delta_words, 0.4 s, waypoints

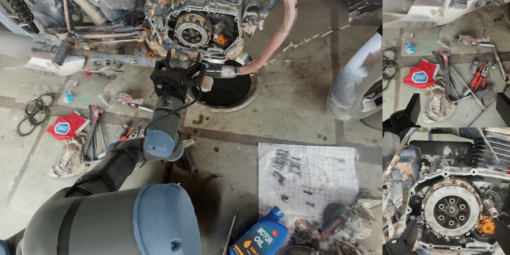R -86 540 485, 21 0 98, 98 0 -21, 88. L -608 443 283, 9 86 50, 97 4 -24, 88. Camera 971, -11 91 40, 99 12 0

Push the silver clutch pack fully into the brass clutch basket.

done
